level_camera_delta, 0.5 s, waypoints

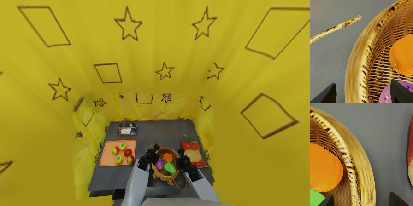R 198 848 188, -13 82 56, 98 1 20, 49. L 16 850 227, 43 75 50, 77 -2 -64, 49. Base. Camera 985, 0 73 69, 100 0 0

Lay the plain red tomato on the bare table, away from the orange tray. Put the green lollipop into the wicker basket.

R498500498500500500501 L498500502500500500501 B500500500
